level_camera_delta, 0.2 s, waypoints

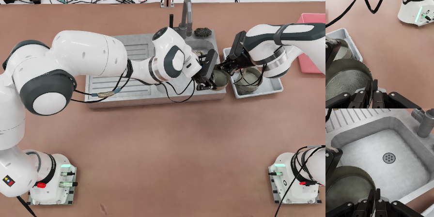R 255 862 538, -55 80 23, 37 -1 93, 8. L 216 862 438, 67 71 -23, -37 6 -93, 8. Camera 1037, -1 93 36, 100 1 0

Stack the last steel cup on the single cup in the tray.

R500500500500500501492 L500500500500500499533
